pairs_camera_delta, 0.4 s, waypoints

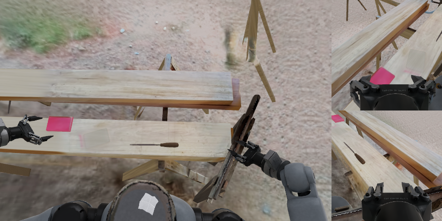R 285 150 1061, -49 -25 84, 68 -71 19, 46. L -524 72 1113, 53 -12 84, 60 75 -27, 102. Camera 1185, 1 -40 -92

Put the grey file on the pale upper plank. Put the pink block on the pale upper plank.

R: position x=-144 y=-8 z=+46 rotation rx=-1.0 ry=-3.1 rz=-28.7 grip=-1 | L: position x=-41 y=-45 z=+64 rotation rx=-5.4 ry=+0.8 rz=+26.7
